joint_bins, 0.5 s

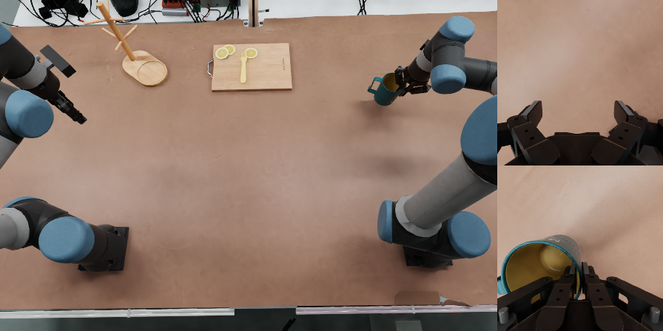R joints -194 -81 116 -127 -86 27, 514 -504 129, 4 5 -100, -66 -75 -7, 6. L joints -204 -117 115 -90 -91 18, 333 520 331, 3 -2 -100, -68 -73 0, 85. Camera -112 21 1023, 37 2 -93, -1 -100 -3

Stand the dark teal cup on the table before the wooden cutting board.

178 123 131 127 126 178 0 128 128 128 128 128 128 255
